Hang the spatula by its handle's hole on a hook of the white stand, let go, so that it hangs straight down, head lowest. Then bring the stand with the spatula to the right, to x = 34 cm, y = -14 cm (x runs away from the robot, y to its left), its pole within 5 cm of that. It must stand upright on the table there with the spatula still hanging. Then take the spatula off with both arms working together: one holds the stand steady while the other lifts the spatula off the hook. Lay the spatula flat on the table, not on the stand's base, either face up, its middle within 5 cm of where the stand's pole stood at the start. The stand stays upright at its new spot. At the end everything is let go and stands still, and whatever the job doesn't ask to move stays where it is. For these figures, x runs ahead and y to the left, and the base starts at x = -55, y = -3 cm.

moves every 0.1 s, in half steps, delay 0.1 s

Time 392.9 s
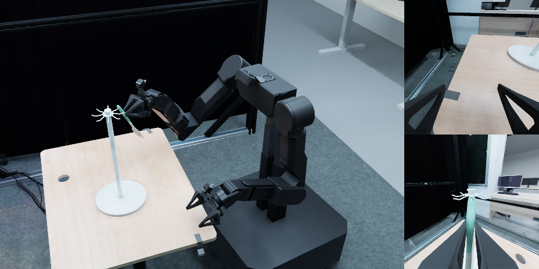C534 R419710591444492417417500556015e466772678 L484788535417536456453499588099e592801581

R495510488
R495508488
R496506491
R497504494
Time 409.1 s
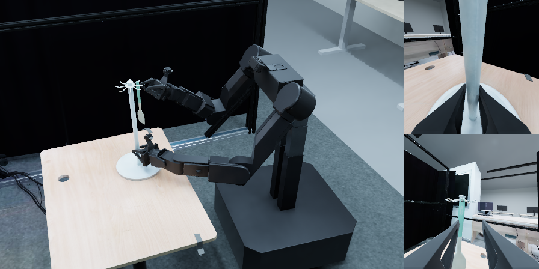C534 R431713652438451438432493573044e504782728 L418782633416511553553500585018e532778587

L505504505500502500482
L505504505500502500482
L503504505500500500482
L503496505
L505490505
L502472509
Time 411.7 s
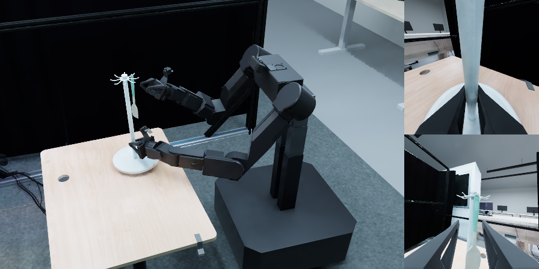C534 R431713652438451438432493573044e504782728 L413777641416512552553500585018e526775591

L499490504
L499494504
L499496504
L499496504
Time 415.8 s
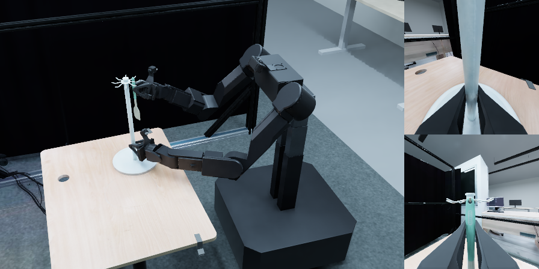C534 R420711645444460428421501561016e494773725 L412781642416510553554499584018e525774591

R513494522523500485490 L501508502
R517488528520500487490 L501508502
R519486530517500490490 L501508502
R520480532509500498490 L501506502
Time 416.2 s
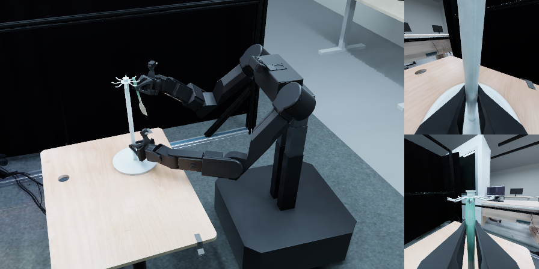C534 R423711648440480422420501561016e493771730 L413782642416510554554499584018e525774591

R524478534 L500506500
R531476540 L500506500
R535476547 L500506500
R532480548502508501490 L502506501e498494493
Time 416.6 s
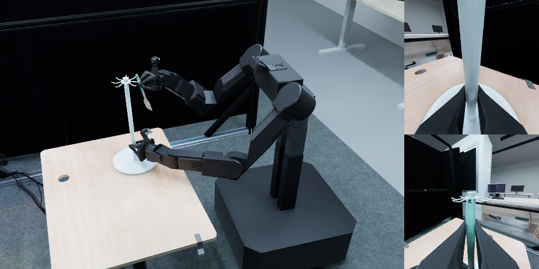C534 R428709652442480421419500559016e494771733 L412782642416510554554499584018e525774590

R522490549505516495490 L501506502e498494491
R524496540505514497490 L503508503
R525498538505516497490 L503508503
R518510532505518495490 L503506503501500498540
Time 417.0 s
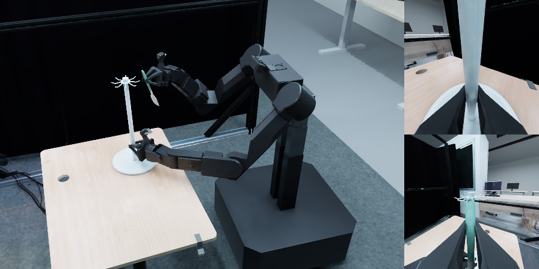C534 R432709659434487427426502567016e497772736 L412782642416510553553499585018e525773589

R520514524505516497490 L503506503499500498540
R519522515505514495490 L518500497500502500540
R520526510506514493490 L531484494501502504520
R518526501504512495490 L549474480503502505506
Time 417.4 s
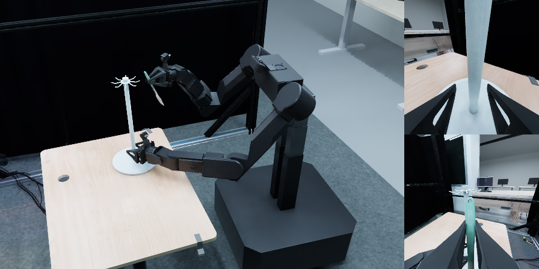C534 R434713664424493435435502576016e500775736 L415786639416514552553499585063e528775587

R521524491503508497490 L561466475505502505500
R517524492504506495490 L557460474504502509500
R514522495504506495490 L555458472504502509500
R513524497504508495490 L558458470504502507500
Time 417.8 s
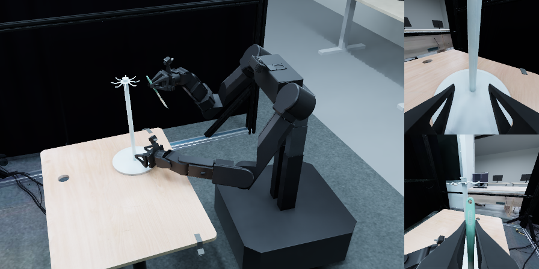C534 R436718663420497440440502580016e502778735 L426785633416515553553498585064e539780581

R514524495502508494490 L556460470504502507500
R514526494501508496490 L557466466502500507500
R514524494503508497490 L558464464502500507500
R514526494504508495490 L557464468504502507500
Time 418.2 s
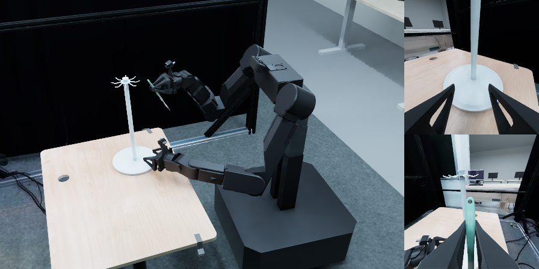C534 R438723662416502446446501584016e504781733 L437784624416515552553498585064e550783574

R514524495504508495490 L556468463502502507500
R516526494504508495490 L558468464502502507500
R514524495502508494490 L557470466502500507500
R514524494502506494490 L557472466502500507500
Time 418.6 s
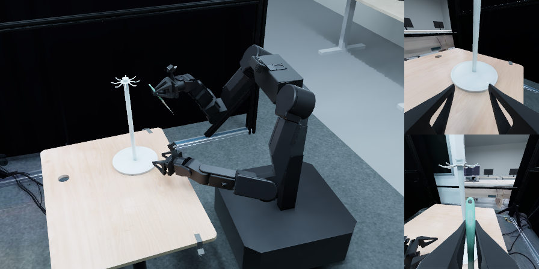C534 R440728662413507452451501587016e506783730 L447783615416514552552498585064e561784567

R514524495504508495490 L558470470502502507500
R514524495504508495490 L552470469500502506500
R510514494 L534472482500502506500
R507512496501504498490 L528472489502502507500
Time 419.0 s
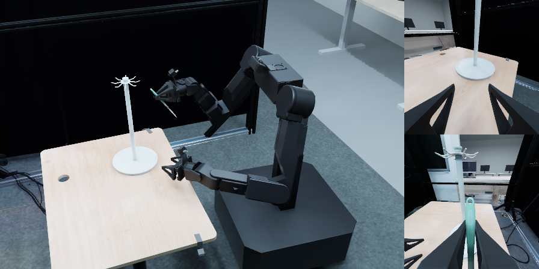C534 R441732661411510456456500590016e509785727 L456782608416515552552499585064e571783562

R506512500e514512485 L527472493505502505500
R509514496499502496490 L528476487
R506512502499504496490 L524476490
R503504503 L520474495500502506500
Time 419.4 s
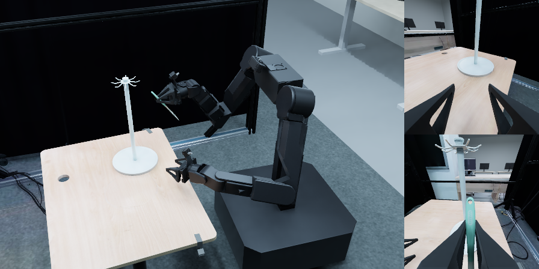C534 R442734660410512458458500591016e510787726 L461782605416514552553498585064e575782560

R503504503500504500490 L517476498
R503506503 L515476498503502505500
R506508500501502498490 L515478500503502505500
R506508500 L515478498
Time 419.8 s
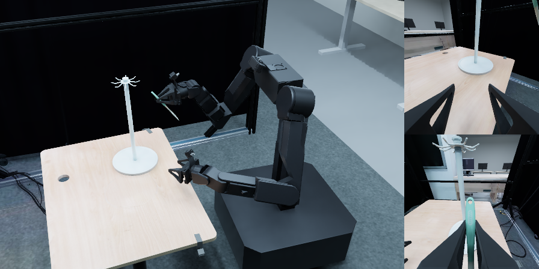C534 R442735661409513460460499591016e511787725 L463781603416514552553498585064e578781558

R504506499499502498490 L515478500
R504502499 L509478505503500505500
L506478508503502505500
L503478511503502505500
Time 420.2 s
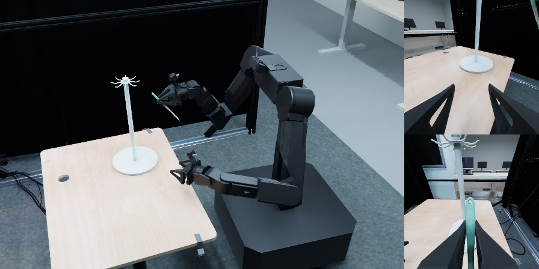C534 R443736661409514461460500592016e511788724 L465781602416515552553498585064e579781557

L502478509503502505500
L502478509502502507500
L502478509502502507500
L502484507
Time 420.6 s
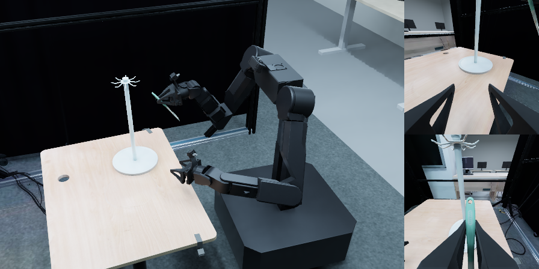C534 R443736661409514461460500592016e511788724 L465780602416513553553499585064e579781557

L501490504
L501494504
L499496504
hold
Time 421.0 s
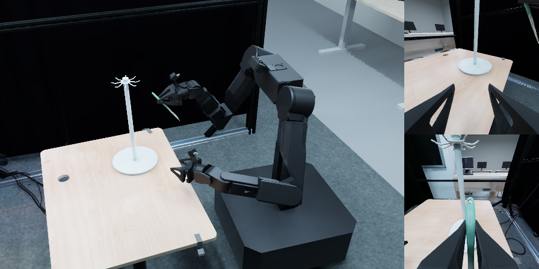C534 R443736661409514461460500592016e511788724 L465779602416512553553499585064e580781557

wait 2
B503502505
B507505510
B511508514
B514510517
B516512518
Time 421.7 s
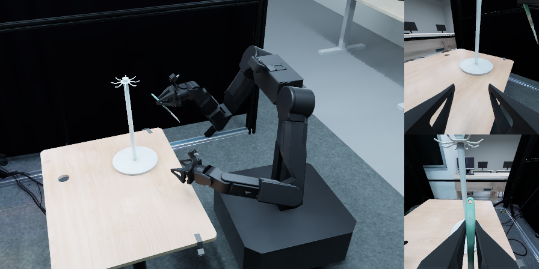C534 R442736656410514459459500591016e509788721 L465779598415512551552499586064e581781555

B517512518
B517512518
B517512517
B517512517
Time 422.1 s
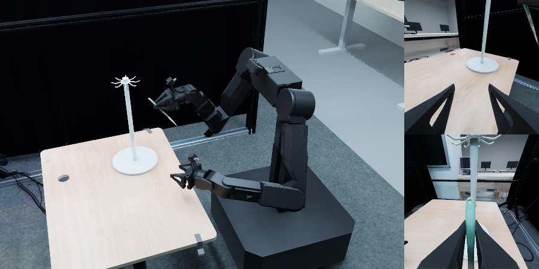C534 R439736646412514455455500589016e504788713 L465779589413512548548499588064e582781551

B517512517
B517512517
B516512518
B516511518
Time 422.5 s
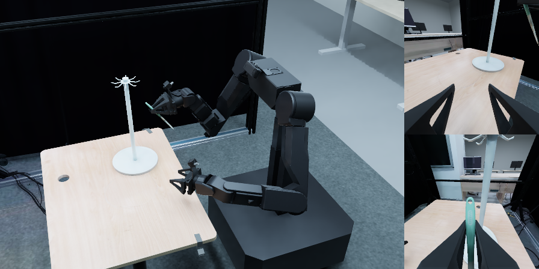C534 R437736636413514452452500588016e499788706 L465779580411512545545499589064e583781546

B516511518
B517511517
B517512517
B517512517
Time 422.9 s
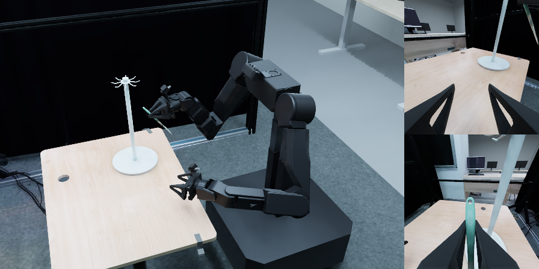C534 R436736628415514450449500586016e496788699 L465779573410512542542499591064e584781543

B517512517
B517512517
B517512518
B517512518
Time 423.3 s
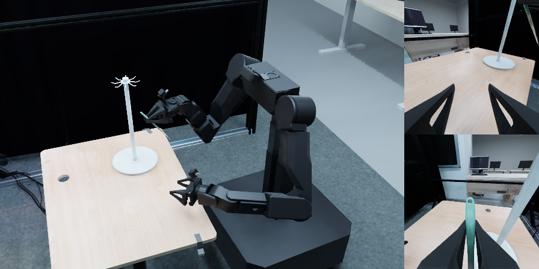C534 R434736617417514446446500584016e491788691 L466779564409512539539499592064e586781538

B517512518
B517511518
B517511517
B516511517
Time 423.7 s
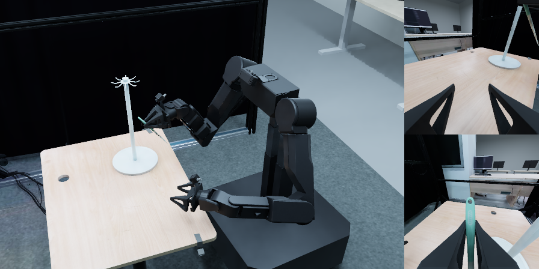C534 R433736609419514444443500582016e488788684 L466779556407512536536499593064e587781534

B516512517
B512509512
B509506507
B505503503
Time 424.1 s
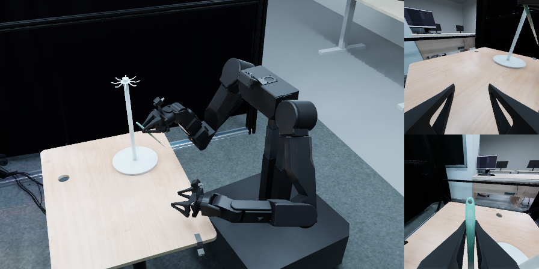C534 R433736601420514441441500581016e485788679 L467779549406512533533499594064e589781531

hold
hold
hold
R490514493505500496490
R482528483507500492490
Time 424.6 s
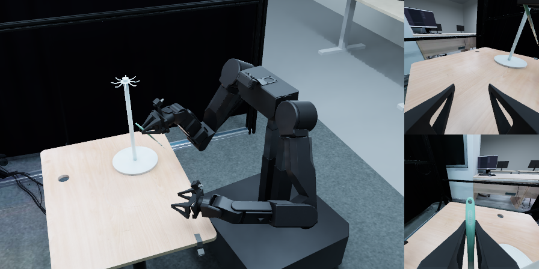C534 R432737600420515441441500581016e484787677 L467779549406512533533499594064e589781530

R470546472512498486490
R463556464515498481490
R459552462514498483490
R463554459514496483490
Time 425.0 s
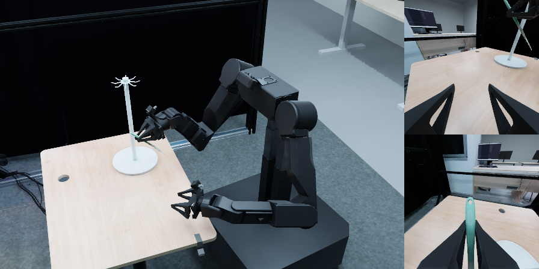C534 R426745595423527443440500580016e483786675 L467779549406512533533499594064e589781530

R460558460515498481490
R459556462515498481490
R462556461515496481490
R461558463515498481490
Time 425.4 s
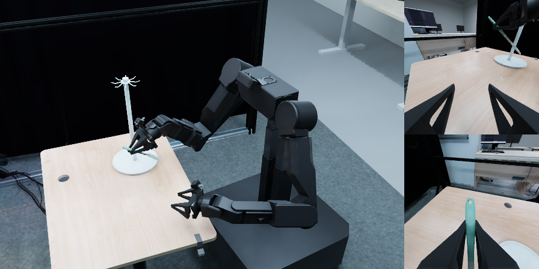C534 R419756588428542444438499579016e479783670 L467779549406512533533499594064e589781530

R461558463515498481490
R463558459515498481490
R459560462516498479490
R461560463516498479490
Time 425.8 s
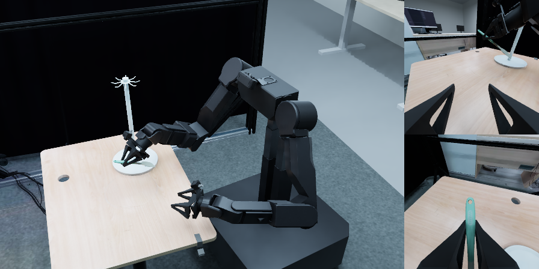C534 R412767581435556448437499578016e475779665 L467779549406512533533499594064e589781530

R459560466515500481490
R463562464516498479490
R465562465516498479490
R468566471516498479490
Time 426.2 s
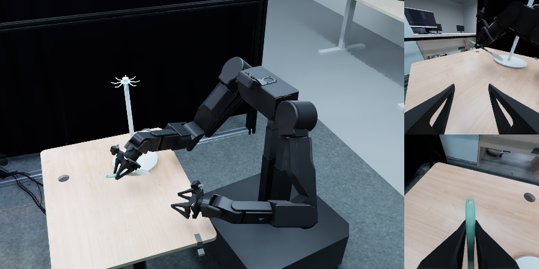C534 R405778574444569454436499577016e471773658 L467779549406512533533499594064e589781530

R471572478517500477490
R477570483516500479490
R483572486516500479490
R487576491519500478490
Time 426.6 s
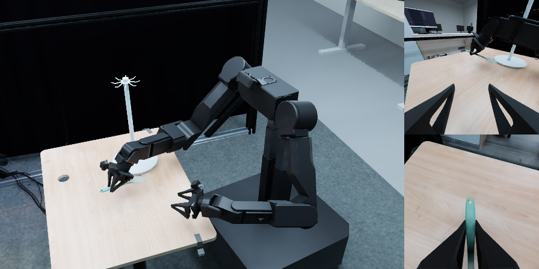C534 R400790570454580461435500576016e467767652 L467779549406512533533499594064e589781530

R492562493514502483490
R496542498507502490490
R500532500
R500522500
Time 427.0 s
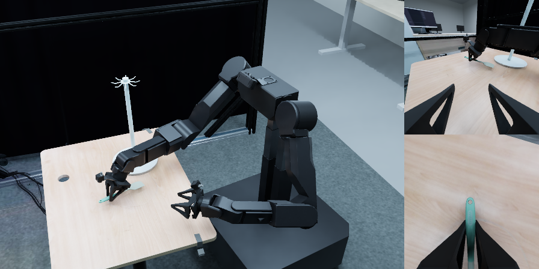C534 R399800569460585467436499577016e466763648 L467779549406512533533499594064e589781530

R501518498
R503510495499500497534
R504508497499500497534
R504502497498498499528
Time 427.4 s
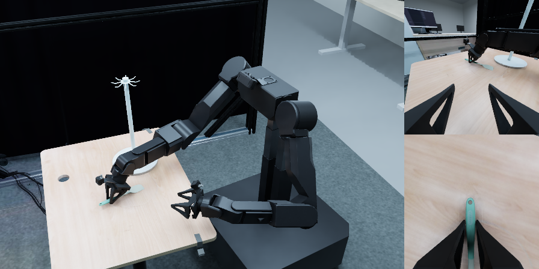C534 R399802569460586467436499577042e466763647 L467779549406512533533499594064e589781530

R501500498498500499508
hold
hold
hold
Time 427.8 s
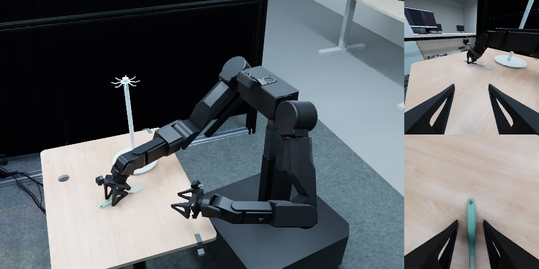C534 R399802569460586467435500576049e466763647 L467779549406512533533499594064e589781530

R500486500
R500472500
R504444505493500508500
R507416508486500517500
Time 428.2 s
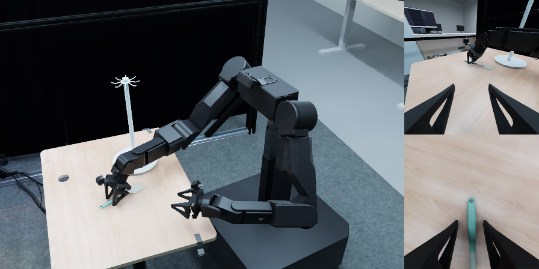C534 R401798568461586466436501577049e466765649 L467779549406512533533499594064e589781530

R508412515479498525500
R508438532481500526500e510538558
R509446537482502524500e512536557
R513438530483500527500
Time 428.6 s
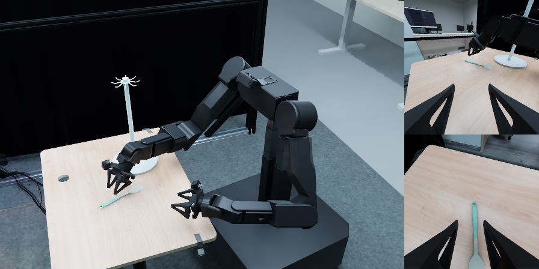C534 R403784571449573456435501576049e469770654 L467779549406512533533499594064e589781530

R509454516488500518500
R502480513496500507500
R490496515
R489502517
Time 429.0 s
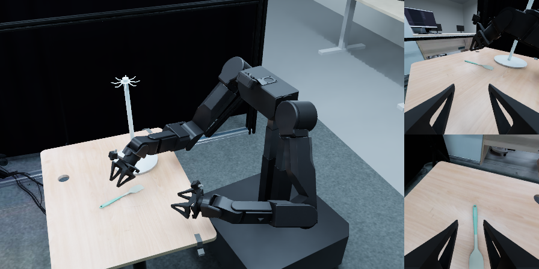C534 R406778571445567450434501575049e470773658 L467779549406512533533499594064e589781530

R489502517
R489502517
R492502511
R496502507
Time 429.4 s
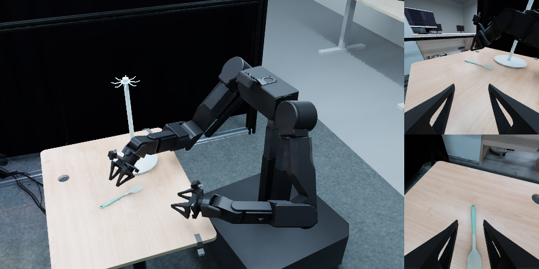C534 R405778573444567451435501576049e470773659 L467779549406512533533499594064e589781530

R498502504
hold
hold
hold
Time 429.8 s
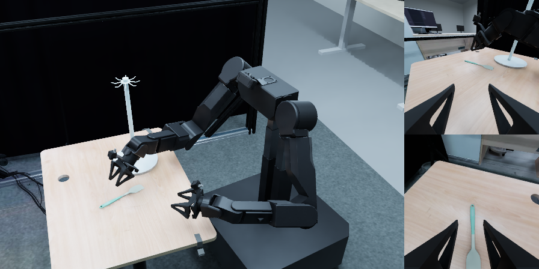C534 R405778573444567451435500576049e470773659 L467779549406512533533499594064e589781530

hold
hold
hold
hold
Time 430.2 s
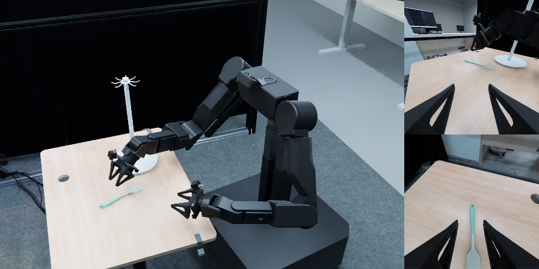C534 R405779573444567451435500576049e470773659 L467779549406512533533499594064e589781530

hold
hold
hold
hold
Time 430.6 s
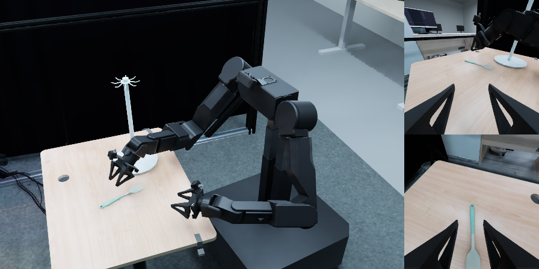C534 R405779573444567451435500576049e470773659 L467779549406512533533499594064e589781530

done
